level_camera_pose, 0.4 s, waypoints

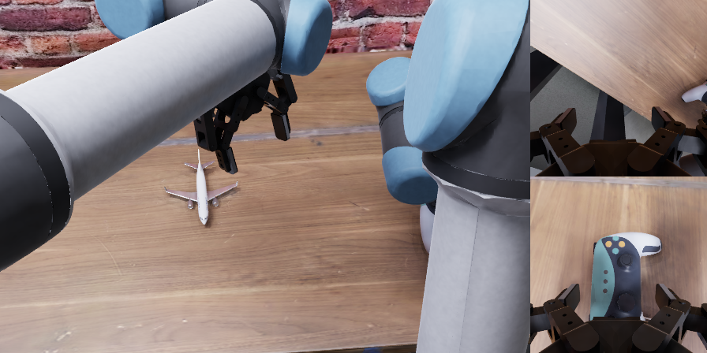R 312 779 737, 49 87 8, 16 0 -99, 85. L -10 576 628, 21 95 -23, 73 1 69, 85. Camera 845, 0 70 71, 100 0 0
R578695434549587508516500401085 L497644407521595477573501569085

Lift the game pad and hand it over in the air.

R578699434549587508516500401085 L515648417540591487532500595085
